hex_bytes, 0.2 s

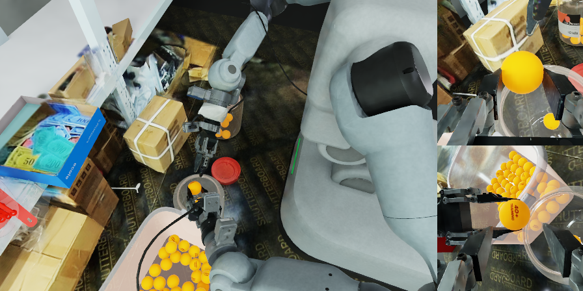R -61 700 395, -26 62 -74, -37 65 67, 53. L -72 731 352, -34 35 87, 92 29 25, 37. Camera 1023, 0 82 57, 100 0 0

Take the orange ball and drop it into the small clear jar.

8027E08988008008007AF800800800800800800AD2
